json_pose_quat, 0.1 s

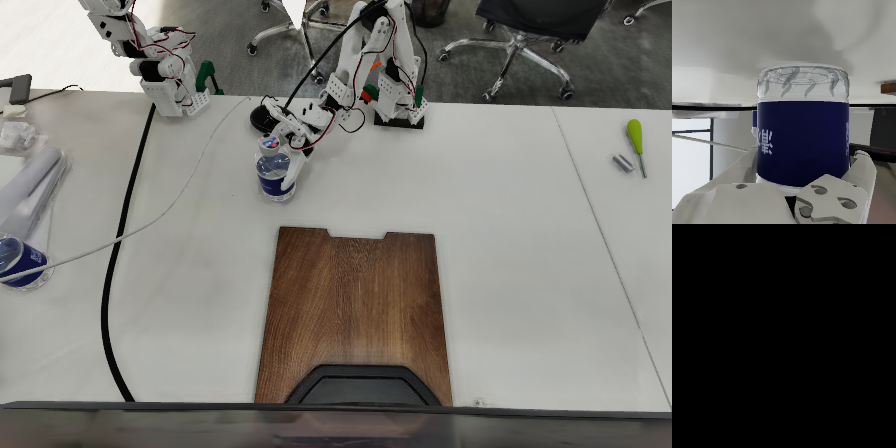R 207 -222 58, 63 -71 -32, 74 67 -1, 63. Camera 553 -57 481, -51 -7 -86, -13 99 0
{"arm": {"position": [0.207, -0.222, 0.058], "rotation": [0.531, 0.327, 0.743, -0.240], "gripper": 0.063}}

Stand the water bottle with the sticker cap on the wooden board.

{"arm": {"position": [0.212, -0.217, 0.079], "rotation": [0.532, 0.325, 0.745, -0.238], "gripper": 0.035}}
